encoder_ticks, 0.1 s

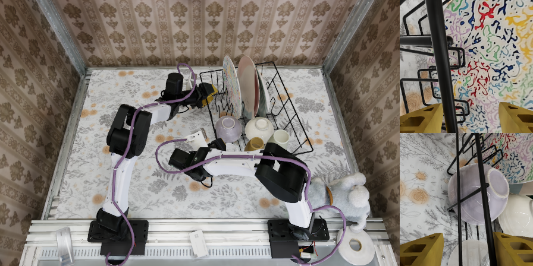R joints 65 114 75 -43 59 35, 289 -26 101, 80 -31 -51, 10 -77 62, 41. L joints -22 134 88 23 44 -67, 510 -26 113, 35 -90 -27, 0 -29 96, 43. Camera -164 24 992, 49 0 -87, 0 -100 0
2785,3347,2897,1555,2717,2446,41,1799,3568,3051,2315,2553,1282,43

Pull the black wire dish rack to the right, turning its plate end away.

2803,3294,2905,1566,2724,2429,40,1855,3484,2945,2322,2545,1244,44
